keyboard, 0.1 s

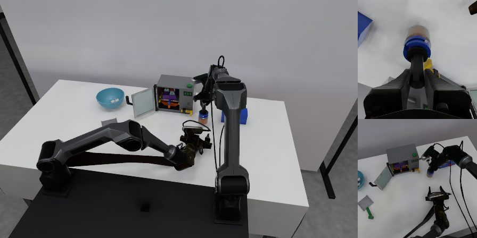R 119 749 988, -15 94 31, -89 0 -46, 19. L 98 846 876, 35 22 91, -93 0 36, 67. Camera 888, 0 65 76, 100 0 0

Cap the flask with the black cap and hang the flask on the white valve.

R> w2 x19
